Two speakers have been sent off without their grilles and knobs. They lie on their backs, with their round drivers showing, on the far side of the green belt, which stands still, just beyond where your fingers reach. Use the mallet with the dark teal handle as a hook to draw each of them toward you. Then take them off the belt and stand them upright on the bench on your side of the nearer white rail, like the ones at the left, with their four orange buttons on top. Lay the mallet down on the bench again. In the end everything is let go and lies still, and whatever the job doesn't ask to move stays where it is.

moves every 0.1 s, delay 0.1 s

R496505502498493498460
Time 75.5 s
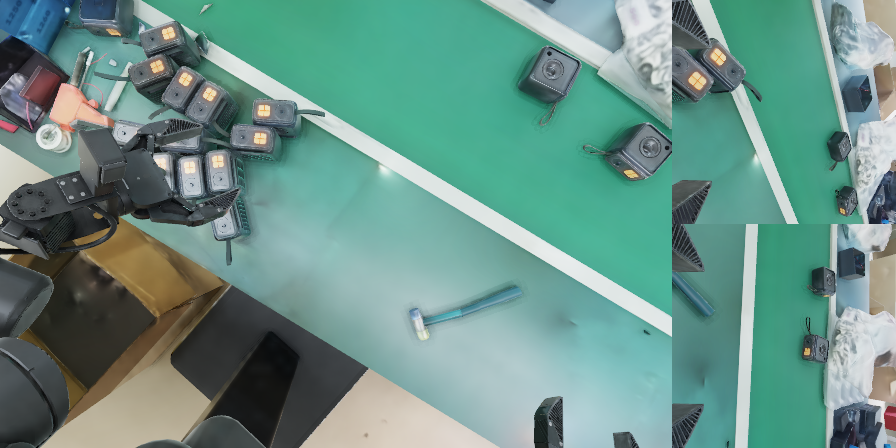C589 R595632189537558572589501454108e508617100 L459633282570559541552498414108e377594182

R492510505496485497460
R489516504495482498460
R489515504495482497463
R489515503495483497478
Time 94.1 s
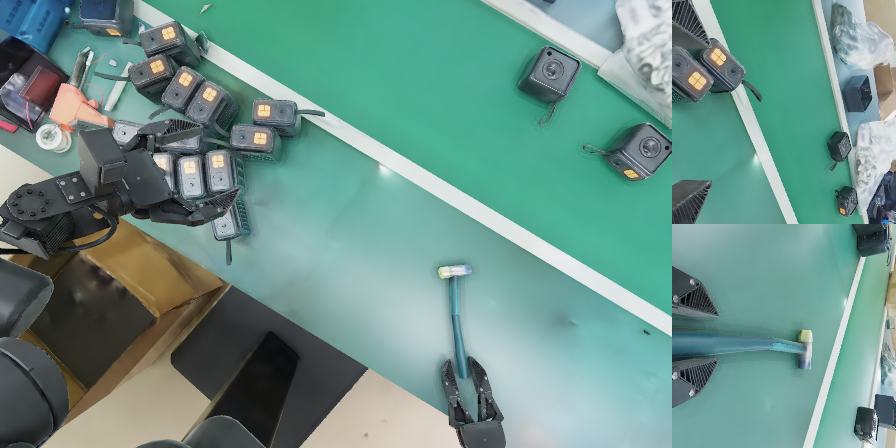C589 R563684185489549586599499514022e509608087 L459633282570559541552498414108e377594182

R501501497499500500478
R501501498499500500479
R501501498500500500479
R500501498500500500479
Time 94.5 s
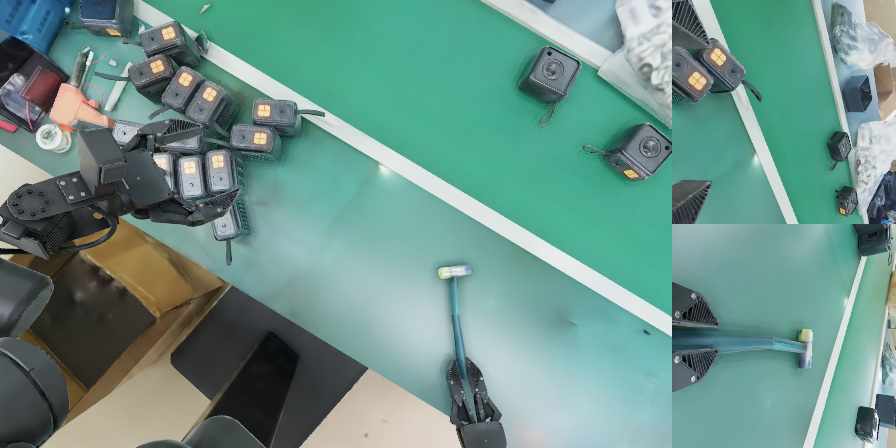C589 R564684185489549586599499513021e509608087 L459633282570559541552498414108e377594182

R500501498
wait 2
R503489503500501502490
R505476507500503504490
R510458515502505505490
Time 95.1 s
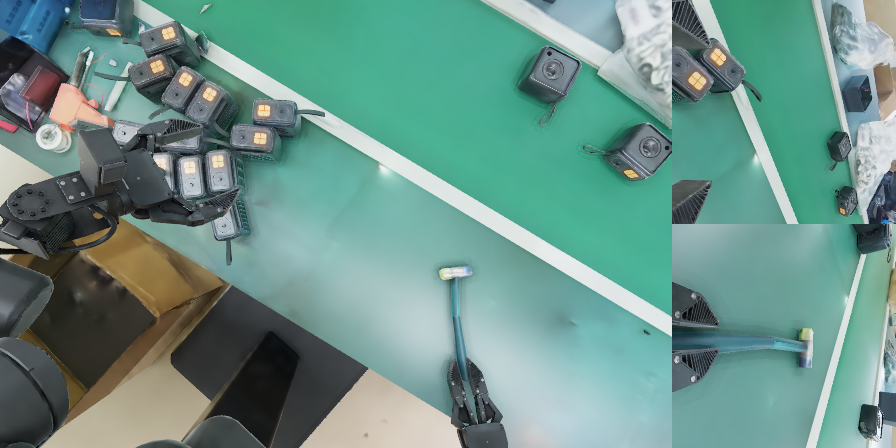C589 R565681185489551585599504510021e509607086 L459633282570559541552498414108e377594182

R512447523504505507490
R516452530505507509490
R519462535506509511490
R521470537506510511490
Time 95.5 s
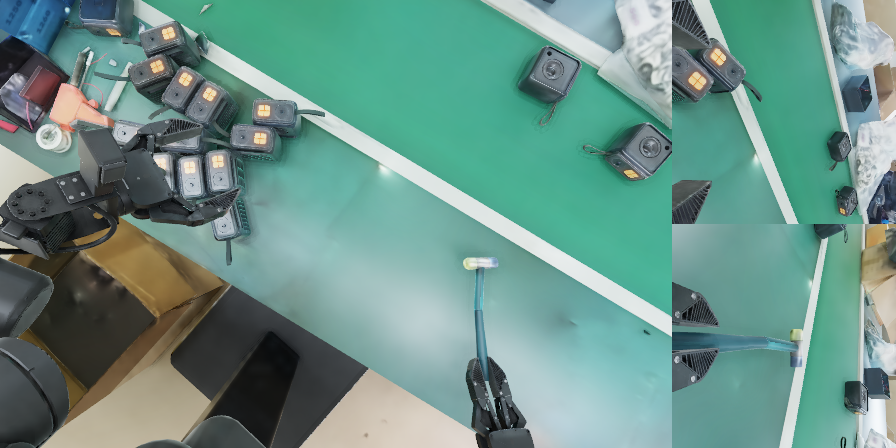C589 R572665195493546588597522497021e510608087 L459633282570559541552498414108e377594182

R522474536506510510490
R515480526505506506490
R515480526505506506490
R518479530504509510490
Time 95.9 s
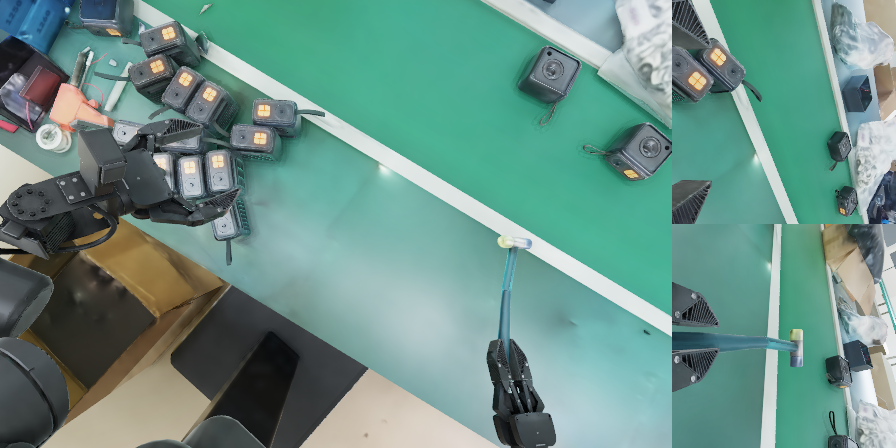C589 R577662203496543590593534488021e513613094 L459633282570559541552498414108e377594182

R515479527505507506490
R516478528505506506490
R518480530505509510490e514512524
R517479526505507506490e513508517
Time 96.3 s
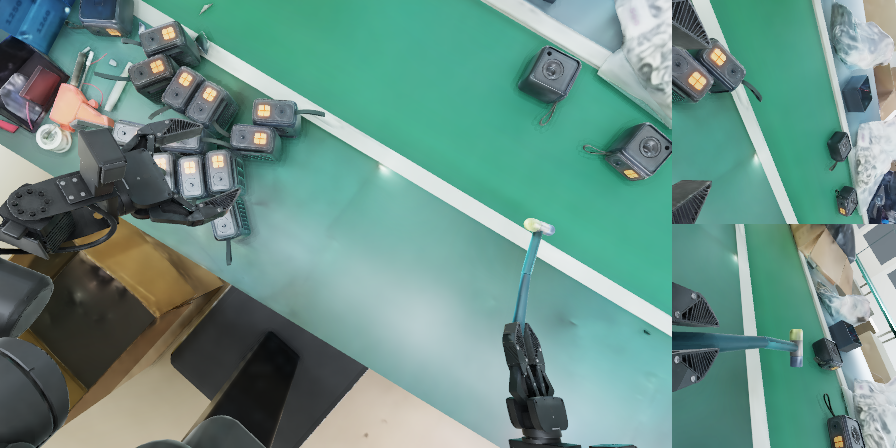C589 R585656214503539592585548477021e517619103 L459633282570559541552498414108e377594182

R515481524504506507490
R518481529504508510490
R516479526505507506490
R517478526506507507490
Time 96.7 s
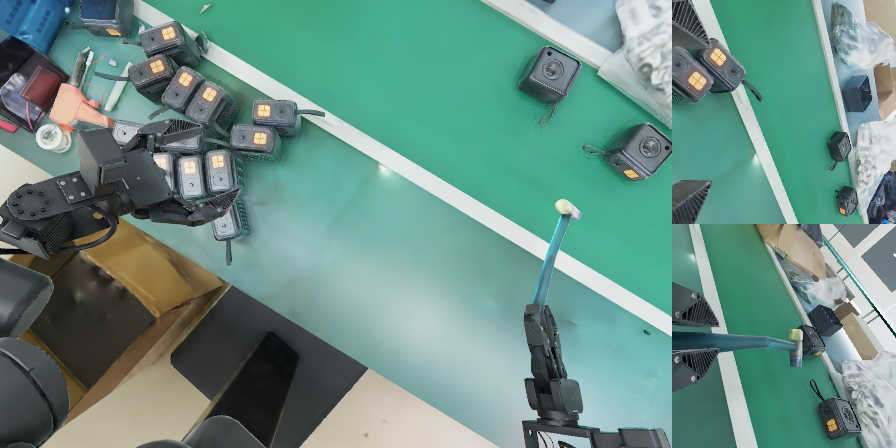C589 R590652222507537593575559470021e521622113 L459633282570559541552498414108e377594182

R519479529505509511490e513507529
R517479525505507507490e514503518
R516480524504506506490
R518482528504509510490
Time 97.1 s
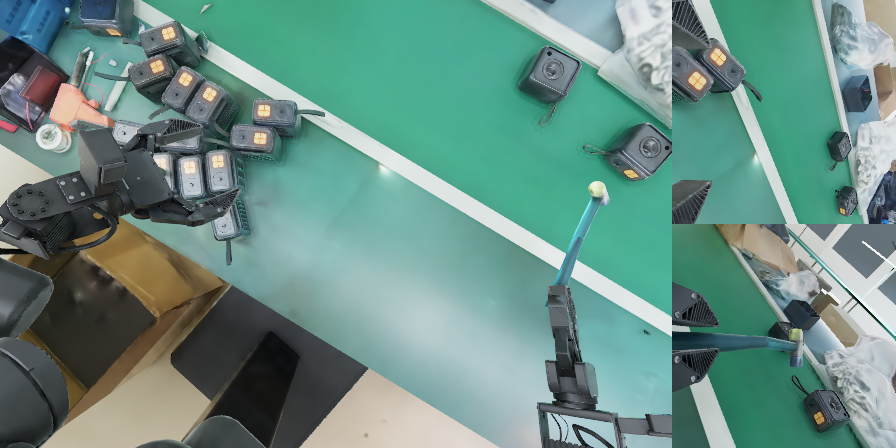C589 R597649230513537592561570464021e525624123 L459633282570559541552498414108e377594182

R515478526506507507490
R517478526506507507490e511500521
R520481529504509510490e513499525
R515484523503506507490
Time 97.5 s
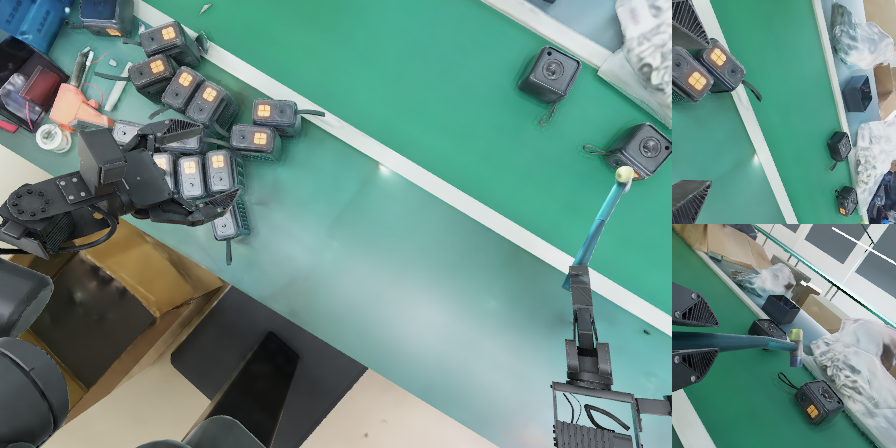C589 R603645238519536592548578460021e527625133 L459633282570559541552498414108e377594182

R514481526505507508490
R520483529505510511490e507498528
R514482525506506507490e510497513
R514485524504506507490
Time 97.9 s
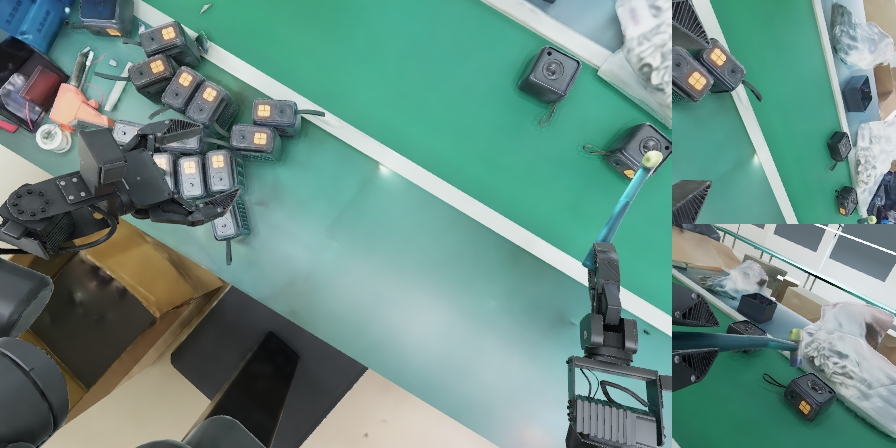C589 R609642248524535591532585459021e530625144 L459633282570559541552498414108e377594182

R518488528503509511490
R513484525505507507490e507496515
R515484525505507507490e509495512
R518492528503509511490
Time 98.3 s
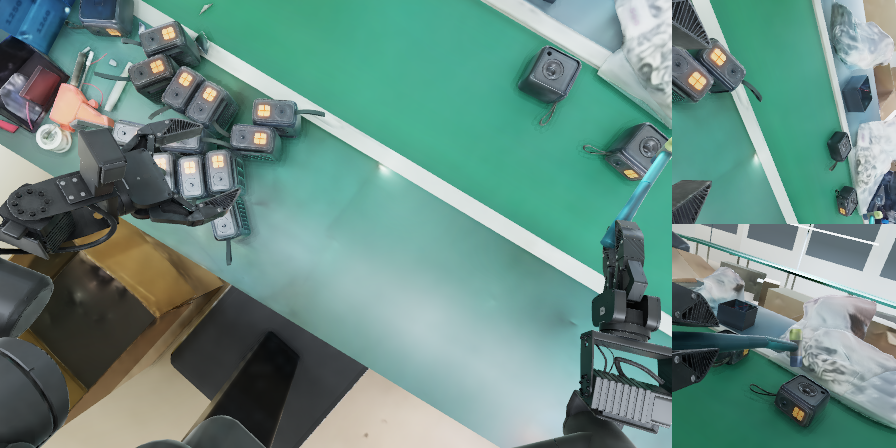C589 R615640255530535589517589459021e532623150 L459633282570559541552498414108e377594182

R511489524504506508490
R511486526505506507490
R519490529504510511490e514491515
R511490524503506508490
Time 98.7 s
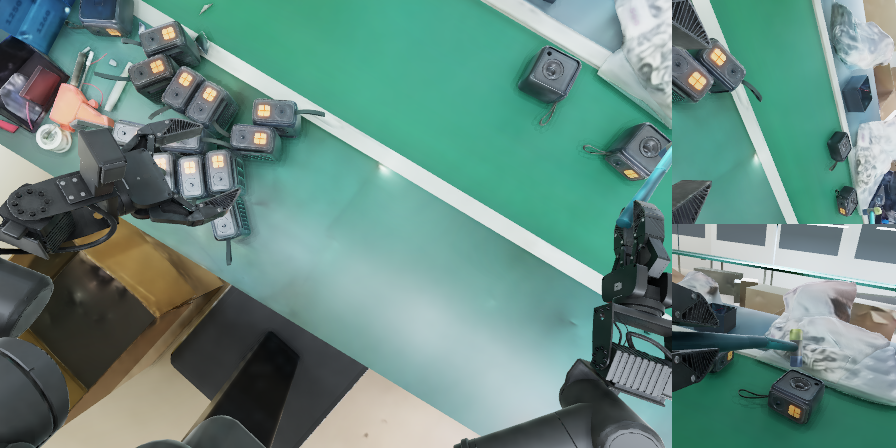C589 R622640264535537586497592461021e536621156 L459633282570559541552498414108e377594182

R511489524503505507490
R519492528504509511490
R511489524504506507490
R509488524504505506490
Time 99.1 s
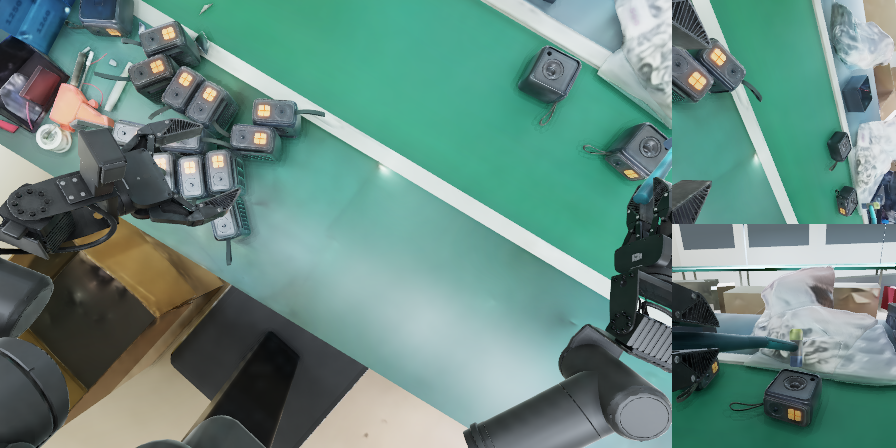C589 R627639273538539584484592465021e540617163 L459633282570559541552498414108e377594182

R513491523504507509490e514487515
R512489524503506508490
R507489516502503503490
R506490513502503503490
